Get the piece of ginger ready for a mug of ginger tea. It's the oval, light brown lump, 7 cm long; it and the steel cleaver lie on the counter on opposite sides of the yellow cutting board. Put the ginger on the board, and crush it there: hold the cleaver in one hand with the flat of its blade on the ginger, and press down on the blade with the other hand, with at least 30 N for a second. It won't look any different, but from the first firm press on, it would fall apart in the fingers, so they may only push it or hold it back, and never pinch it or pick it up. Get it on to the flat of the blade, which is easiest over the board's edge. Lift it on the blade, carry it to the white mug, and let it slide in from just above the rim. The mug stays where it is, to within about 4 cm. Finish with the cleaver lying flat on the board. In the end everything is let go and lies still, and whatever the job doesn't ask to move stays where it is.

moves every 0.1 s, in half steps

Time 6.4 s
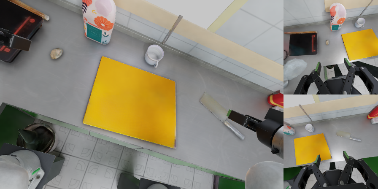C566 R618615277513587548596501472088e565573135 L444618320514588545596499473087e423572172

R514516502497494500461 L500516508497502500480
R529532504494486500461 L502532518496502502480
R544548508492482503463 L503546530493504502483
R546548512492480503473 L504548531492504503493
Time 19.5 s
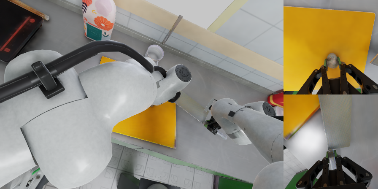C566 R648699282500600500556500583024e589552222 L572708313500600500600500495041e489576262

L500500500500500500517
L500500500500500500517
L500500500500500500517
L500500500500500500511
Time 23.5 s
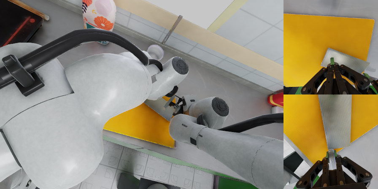C566 R601703284500600501556500583024e585549212 L567703316500600500600500495000e485572262

L500516500
L500516500
L500516500
L500516500
L500516500
L500516500
L500516500
L500516500
L500516500
L500516500
L500518500
L500520500
L500522500
L500526500
L500528500
R500502500 L500528500
L500530500
L500534500
L500536500
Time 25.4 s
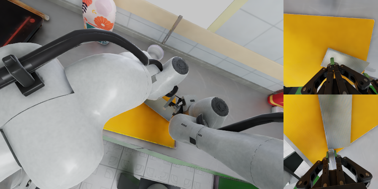C566 R601703284500600500556500583024e585549213 L567703316500600500600500495000e484571262

L500538500
L500538500
L500538500
L500536500
L500536500
L500536500
L500536500
L500536500
L500536500
L500536500
L500536500
L500536500
L500536500
L500536500
L500536500
L500536500
L500536500
L500536500
L500536500
L500538500
L500538500
L500538500
L500512500
L500486500
L491470495498500490500
L483454492499500480500
R505486497500506500490 L464470489498500469500
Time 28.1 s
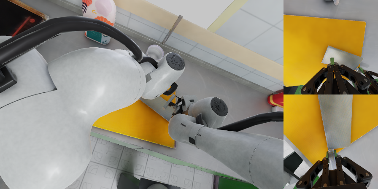C566 R601703284500600501556500583024e585549213 L565697316510600500599490495000e479567261

R510472495500512500490 L461494484498500463500
R519476485500524500490 L467508483497500465500
R526490477499534501490 L471500487498502469500
R529504477499536499490 L490498491499502483500
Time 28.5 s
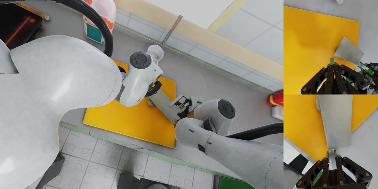C566 R605700281499600500572501570024e589548207 L558697314532595498595468495000e470561262

R525502485501534499490 L497508495
R526500483501534499490 L507512495
R524500479500536500490 L504512501
R527498482500536500490 L501512501
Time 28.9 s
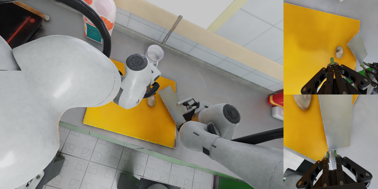C566 R610701277500600500588500548024e590548205 L559699313533594498594467495000e470562264

R526498480500536500490 L504512501
R526498480500536500490 L507516501
R525498482501534499490 L507518501
R525502482501534499490 L507520501
